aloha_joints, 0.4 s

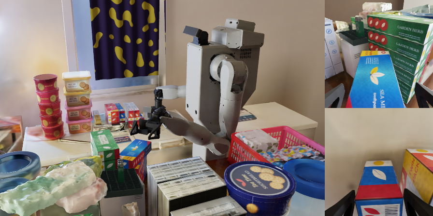R joints 43 -22 -44 106 51 34 83, 132 -621 -135, 0 1 -100, 100 5 0, 62. L joints 2 -1 1 -121 3 36 -46, 567 369 209, 70 71 -9, 71 -70 1, 89. Camera 926 1636 820, -32 -88 -34, -94 34 0
[0.029, -0.025, 0.023, -2.112, 0.057, 0.623, -0.804, 0.98, 0.749, -0.376, -0.763, 1.859, 0.898, 0.585, 1.445, 0.69]

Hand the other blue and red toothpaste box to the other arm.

[0.022, -0.046, 0.029, -2.127, 0.010, 0.620, -0.778, 1.00, 0.741, -0.445, -0.796, 1.758, 0.867, 0.637, 1.423, 0.69]
